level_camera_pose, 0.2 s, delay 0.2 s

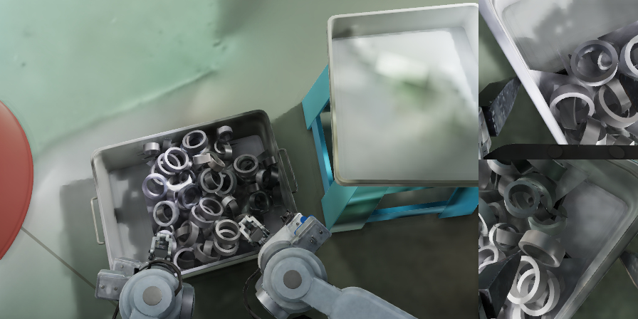R 46 1091 255, -13 89 43, 72 38 -58, 89. L -156 1090 202, -10 93 36, 13 -35 93, 87. Camera 1195, 0 93 36, 100 0 0
R511773314487589543572538442089 L461772300490593536513465593087

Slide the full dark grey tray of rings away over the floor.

R511769320485587547571542444086 L460768307488590543513459590086
